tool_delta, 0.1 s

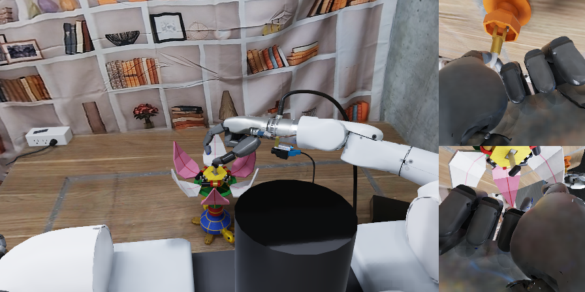R -19 538 686, -65 71 -27, 50 13 -85, 22, tips -31 -156 226, -28 -184 226, -7 -148 128, 12 -151 122, 32 -151 116. L -529 727 563, 54 70 47, -64 -2 77, 7, tips -36 159 225, -37 174 226, -12 147 136, 10 150 133, 29 151 125. Camera 813, 0 59 81, 100 0 0

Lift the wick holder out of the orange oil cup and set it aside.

R500500500500500500502t500500500i500500500 L499500497500500500493t500500500r500500500
